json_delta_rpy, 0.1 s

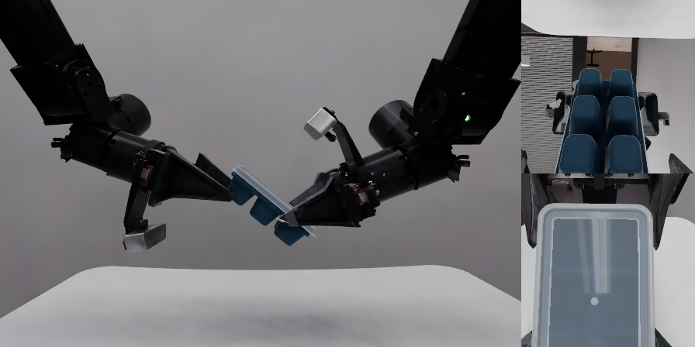R 350 -34 139, 2 93 -36, 100 -3 -2, 68. L 351 40 169, -4 -94 -34, 100 -4 -2, 88. Camera -47 -2 204, 100 1 -4, 1 -100 -1

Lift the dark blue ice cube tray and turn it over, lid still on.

{"right": {"grip": 0.59}, "left": {"position": {"x": -0.2, "y": -5.2, "z": -1.9}}}
